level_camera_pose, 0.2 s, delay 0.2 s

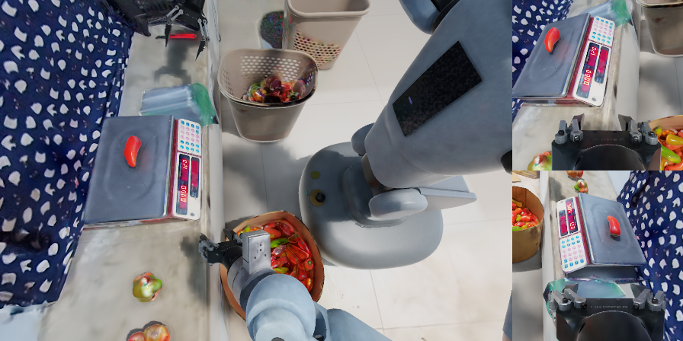R -222 515 606, -40 71 -58, -91 -40 14, 87. L -103 597 89, -47 74 48, 88 41 23, 58. Camera 750, 0 92 39, 100 0 0
R445629402460571442409460514087 L474649272453574548588541523058

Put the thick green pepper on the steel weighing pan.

R445629402460571442409460514088 L496669261452576544585528544058
